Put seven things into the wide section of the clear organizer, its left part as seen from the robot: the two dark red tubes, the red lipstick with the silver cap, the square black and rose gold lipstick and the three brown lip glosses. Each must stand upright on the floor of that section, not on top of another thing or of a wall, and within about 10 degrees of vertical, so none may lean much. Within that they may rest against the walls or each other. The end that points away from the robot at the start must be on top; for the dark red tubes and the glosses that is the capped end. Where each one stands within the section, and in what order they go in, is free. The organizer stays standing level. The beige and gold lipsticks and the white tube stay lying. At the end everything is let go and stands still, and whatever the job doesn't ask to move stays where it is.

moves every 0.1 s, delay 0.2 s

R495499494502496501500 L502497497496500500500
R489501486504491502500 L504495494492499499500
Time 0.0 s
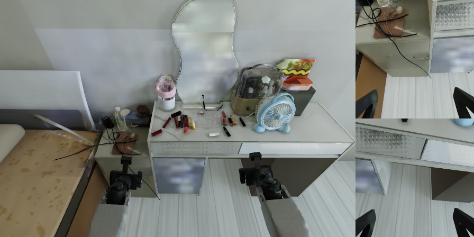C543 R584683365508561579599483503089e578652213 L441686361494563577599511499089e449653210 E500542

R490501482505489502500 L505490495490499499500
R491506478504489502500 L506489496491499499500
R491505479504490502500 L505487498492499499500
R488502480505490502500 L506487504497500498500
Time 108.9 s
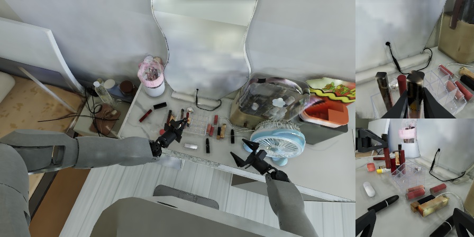C566 R573710312429506571571500571089e588645187 L512702341566518573574501433018e399619277 E515566

L506512501
L502511501
L499510500
L499508499e503506490
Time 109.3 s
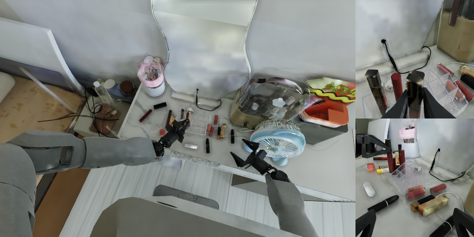C566 R573710312429506571571500571089e588645187 L515706342567517573574501432018e403622277 E515566

L499507499e503506489
L499506498
L500505496
L500501499500501500514
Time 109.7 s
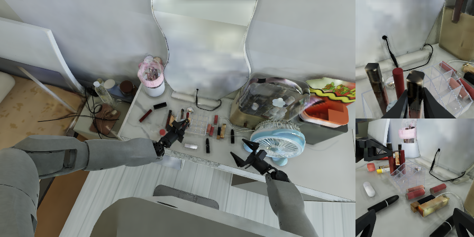C566 R573710312429506571571500571089e588645187 L514709343566517573574500433018e405625275 E515566

L500499500500501500508
hold
L499499501
L499499501
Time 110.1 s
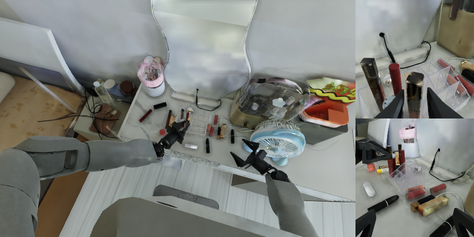C566 R573710312429506571571500571089e588645187 L515710342567517572573500432027e405625274 E515566

hold
L496498497
L493497494
L487494486
L480493479e479492483
L478496487494497505500e475488487
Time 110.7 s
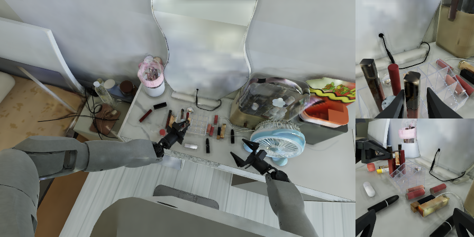C566 R573710312429506571571500571089e588645187 L514709341567517572573500432026e404624274 E515566

L478501498487495511500
L482496507485494512500
L485487516488494510500
L486488518488494510500
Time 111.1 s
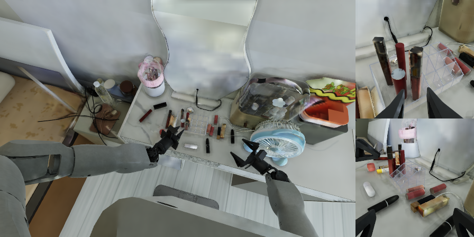C566 R573710312429506571571500571089e588645187 L507711335562533571576499435026e396620271 E515566

L487493514487495511500
L488495513486495510500
L490495514486494510500
L491494516487494510500e500495506
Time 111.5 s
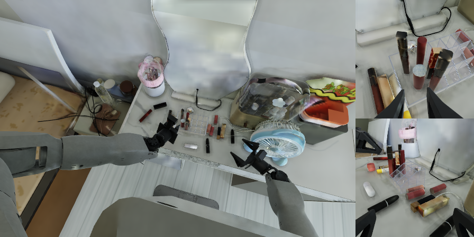C566 R573710312429506571571500571089e588645187 L501709340549556567581499441026e392615275 E515566

L493494516487494509500e503497506
L493499514485494508500
L494504510484495508500
L497501514485495508500
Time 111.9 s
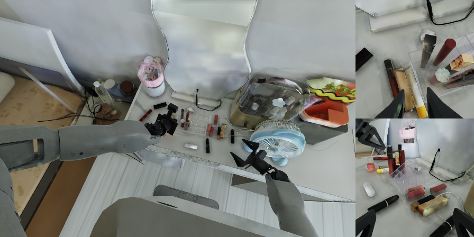C566 R573710312429506571571500571089e588645187 L497708346536572560586501448026e391613277 E515566

L499499520486494508500
L500499521485494507506
L501502519485494507506
L501504518484494506505
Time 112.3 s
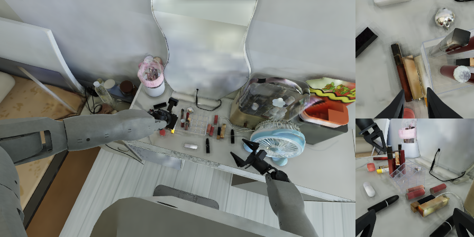C566 R573710312429506571571500571089e588645187 L493711349519590540590500456027e397613283 E515566

L502505519484495506500
L503504520484495506500
L504504521485494506500
L505504520484494505500
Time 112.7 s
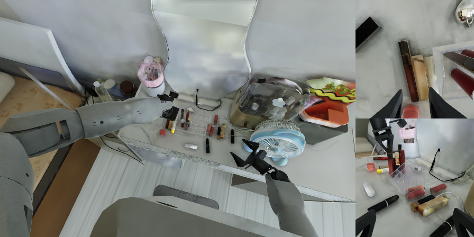C566 R573710312429506571571500571089e588645187 L491715355507598518593500463031e407616290 E515566

L505505519483494505500
L504506519484494504495e539490531
L505506518487495503495e536483534
L504502517491497502494e529478534
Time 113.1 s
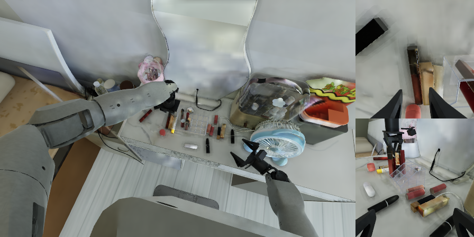C566 R573710312429506571571500571089e588645187 L490719361498600495596501471030e420617297 E515566

L501500519496497502500
L504498516
L505501507
L503505498e505491509
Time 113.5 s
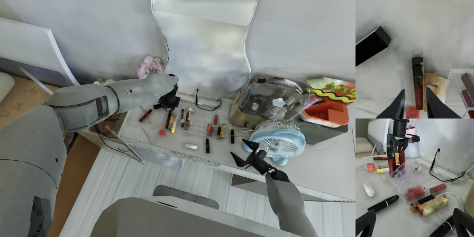C566 R573710312429506571571500571089e588645187 L491722366495598483597501476025e430613306 E515566

L500507496e504489509
L500503503
L503498511
L504499507
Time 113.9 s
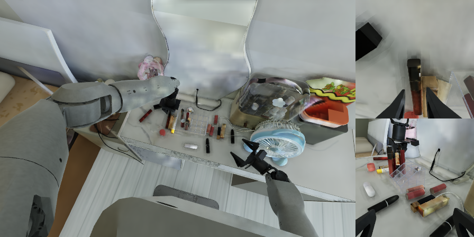C566 R573710312429506571571500571089e588645187 L491726362494598481597501475025e432612308 E515566

L504500502
L503499501
L502498500
hold
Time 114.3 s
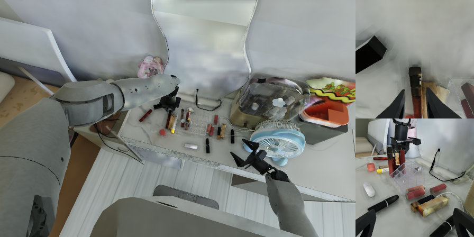C566 R573710312429506571571500571089e588645187 L491726365495598483597501476025e434611309 E515566

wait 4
L499505500500498500500
L498512499499495500500
L499512498499496500500
L501511495
L502508496
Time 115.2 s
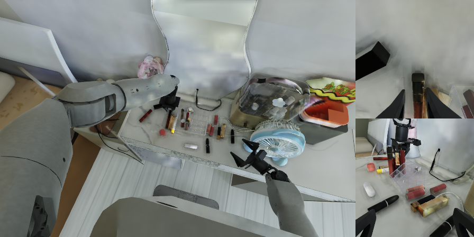C566 R573710312429506571571500571089e588645187 L490728367495598483598501479024e435612309 E515566

L502506498
L501504498
L500503498
L501502498500500500495
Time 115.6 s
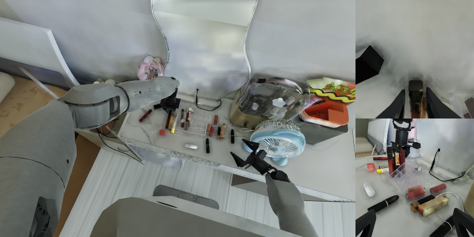C566 R573710312429506571571500571089e588645187 L491731366496598483598500480024e438614308 E515566

L501501497500500500495
L500500497500500500490
L500500498500500500490
L500500498500500500492
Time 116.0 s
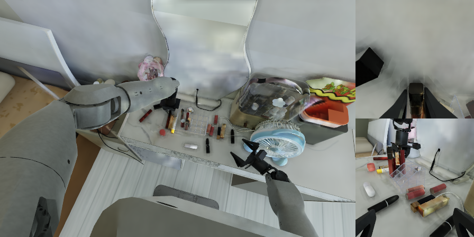C566 R573710312429506571571500571089e588645187 L491732366496598483598500481018e438614308 E515566

L500500498500500500494
L499500499500500500495
L500500499500500500495
L500491499500500500505
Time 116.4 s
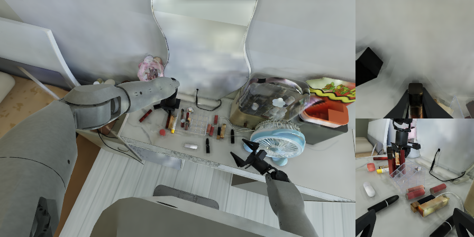C566 R573710312429506571571500571089e588645187 L491732366496598483598500481014e438614308 E515566

L499482499
L501469499501500499500
L499458505504500498500
L499453504508501497500
L498451506511501497500
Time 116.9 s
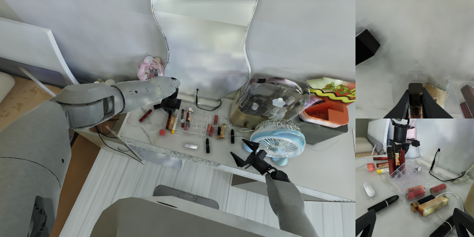C566 R573710312429506571571500571089e588645187 L492728363496598483598501480015e433613308 E515566

L499460501515502496500e458474500
L500470497518504496500e462478496
L502476493519505496500
L504478491518505495500
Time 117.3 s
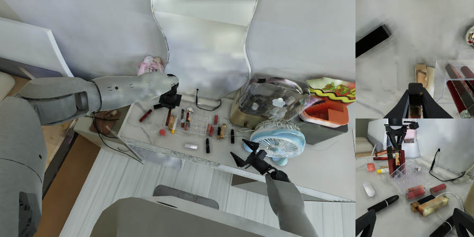C566 R573710312429506571571500571089e588645187 L493712363500600498598500478015e417605308 E515566

L504480489518505494500
L502482487518505495500
L501483488517505494500
L502483490517505494500
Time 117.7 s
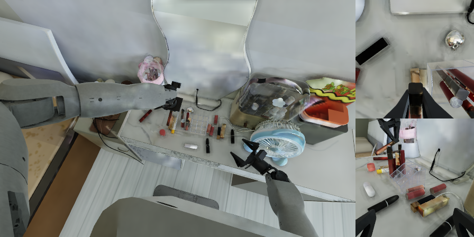C566 R573710312429506571571500571089e588645187 L496703361508596525596500471015e406601304 E515566

L503484492518504494500
L504485492518504493500
L505487492517505493500e486505480
L504488492516505493500e487507479
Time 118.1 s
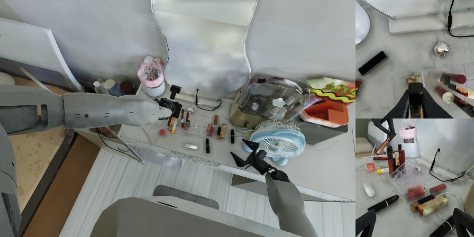C566 R573710312429506571571500571089e588645187 L498696357520583552593500464015e397600298 E515566

L503491492517504492500
L504493491516505492500
L505493494516505492500
L506491498516504492500e498510484
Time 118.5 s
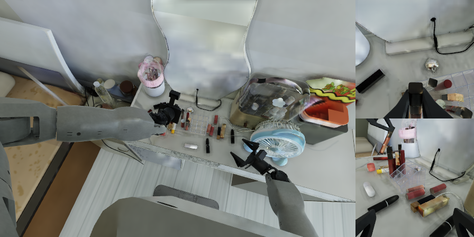C566 R573710312429506571571500571089e588645187 L500692355532565569590500457015e392602291 E515566

L507491499517504492500e500513484
L505496497517504491500
L507499493515505491500
L509496495515505491500
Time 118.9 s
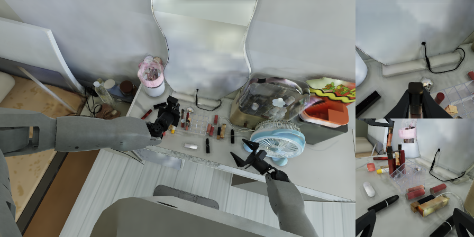C566 R573710312429506571571500571089e588645187 L502687354544541580588500452015e391606286 E515566

L508499499512503493500
L505505501507502496500e509513492
L504507501504501497500e507511492
L502507499
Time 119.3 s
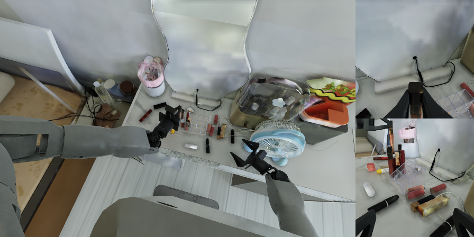C566 R573710312429506571571500571089e588645187 L505687352552522583585500447015e393610283 E515566

L501507500
L501505502
L502504503
L502501502
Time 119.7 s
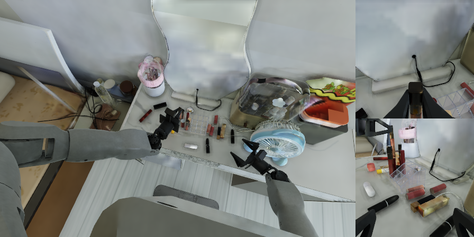C566 R573710312429506571571500571089e588645187 L505691352553518583584500446015e395614281 E515566

L502498501
L501497502
L501497502
L501497502
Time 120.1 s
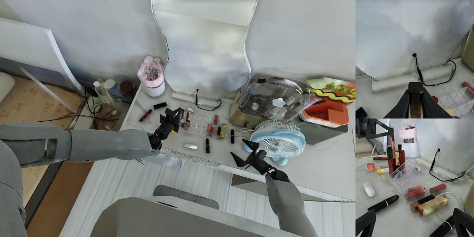C566 R573710312429506571571500571089e588645187 L505693352553518583585500447015e396614281 E515566

L501497502
L501497502
L501497502
L501498501
L501498500
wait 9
L500502500
L499506501
L500510500
L500512500
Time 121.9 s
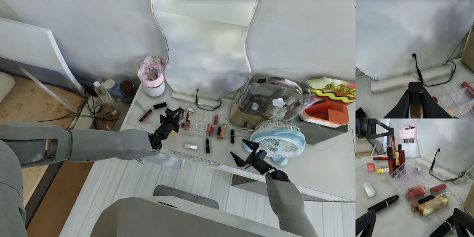C566 R573710312429506571571500571089e588645187 L505693352553518583584500446015e396615281 E515566

L501515498
L500516497
L500516497
L501515497e507510490
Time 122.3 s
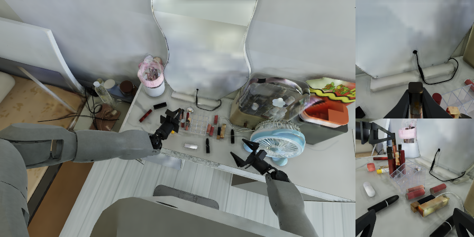C566 R573710312429506571571500571089e588645187 L505698353553517583584500446015e399617280 E515566

L501514498e506510489
L500513496
L500511495
L500507497
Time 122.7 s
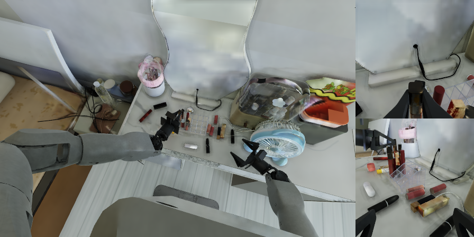C566 R573710312429506571571500571089e588645187 L505703353553517583585500447015e402621278 E515566

L500504499
L500502499
L500501498500500501514e500502494
L500500499500500501508e499502494
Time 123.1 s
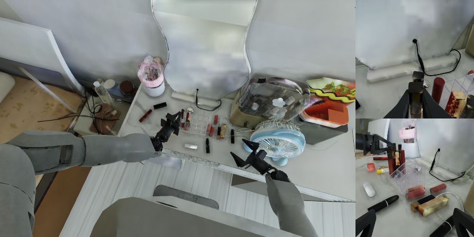C566 R573710312429506571571500571089e588645187 L505706353553517583584500446015e403622277 E515566

L499502497
L500501497
hold
L500498501
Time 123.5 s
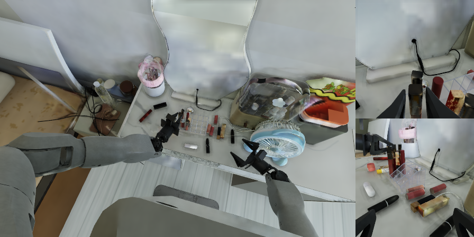C566 R573710312429506571571500571089e588645187 L505706352553517583584500446023e403623276 E515566

L498498497
L495497493
L489494485
L485491478
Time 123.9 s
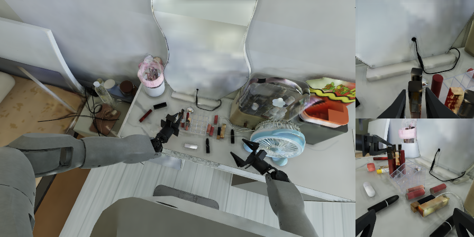C566 R573710312429506571571500571089e588645187 L505706351553518583584500446023e402622275 E515566

L471498490493500504500
L462505504486501509500e469476496
L469502512490501508500e477481498
L467496518492500507500
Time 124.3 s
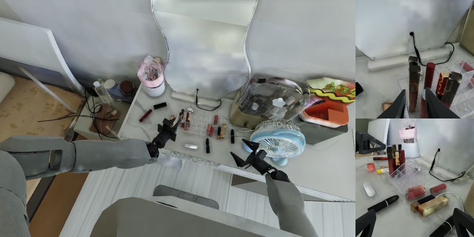C566 R573710312429506571571500571089e588645187 L500707344554526580583498445023e396619274 E515566

L467503512488501509500
L478500508491501507500
L474498515491500508500
L470501516487501510500
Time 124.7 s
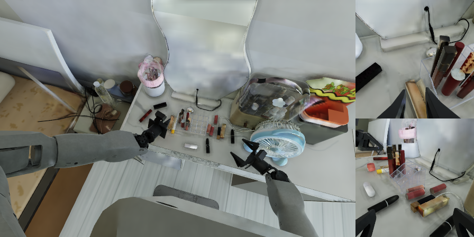C566 R573710312429506571571500571089e588645187 L489709348551544574582499443023e388612274 E515566

L471499517485502511500
L468497521486501512500
L472498520486501511506
L476499518485502511506e497489508
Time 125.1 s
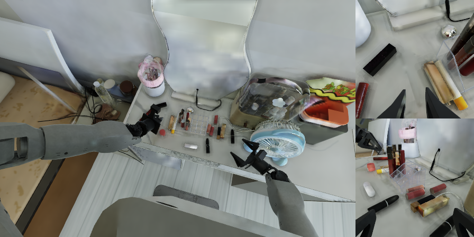C566 R573710312429506571571500571089e588645187 L480712351546563563582499442023e384605277 E515566

L479500516485502512500e501492509
L479502514486501512500
L483504510485502512500
L486503511485502512500
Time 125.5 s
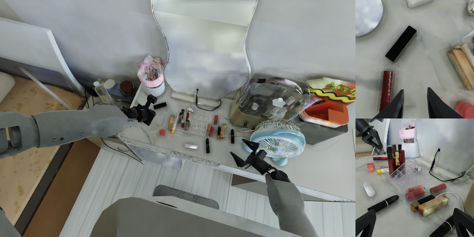C566 R573710312429506571571500571089e588645187 L468714357533584544580500440027e383601281 E515566

L490500514485501512500
L492499516486501511500
L492500514486502511500
L490502513486502512500
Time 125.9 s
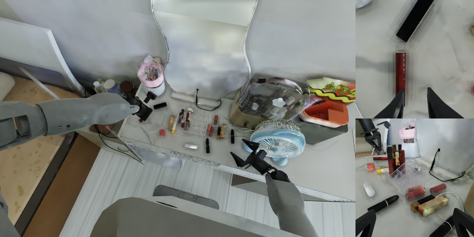C566 R573710312429506571571500571089e588645187 L461717358519595524579500438027e387600287 E515566

L493505513488501511500
L499506514491501508500
L503504511494501505500e523495523
L504503508497501503500e517492520
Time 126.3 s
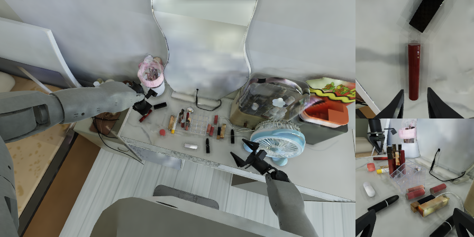C566 R573710312429506571571500571089e588645187 L456721361501600502578500437027e396602295 E515566

L503500511499500502500
L504498514
L503500511500500501500
L503503505e511497509
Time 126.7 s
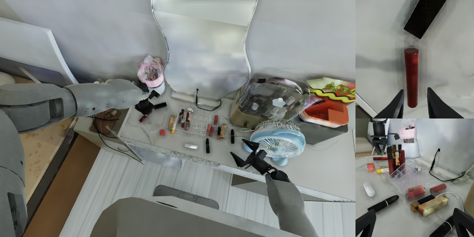C566 R573710312429506571571500571089e588645187 L457724362497600496577500436027e403602301 E515566

L504504504499500501500e512497510
L505500507
L503496509
L501495506
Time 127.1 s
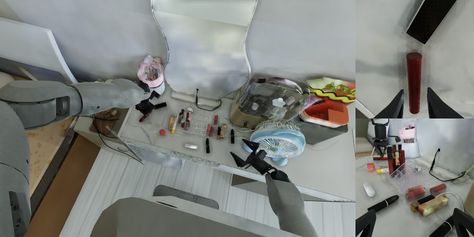C566 R573710312429506571571500571089e588645187 L457727363495600494577500436027e406602303 E515566

L500496504
L500496503
L499496504
L500497503
L501497503
L500497502
